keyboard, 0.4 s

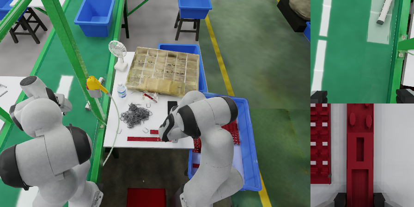R 158 1139 543, 2 100 0, 1 0 100, 28. L -525 886 519, 0 100 0, 99 0 16, 78. Camera 1158, 2 83 56, 100 -3 0

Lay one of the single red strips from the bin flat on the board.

R> x7
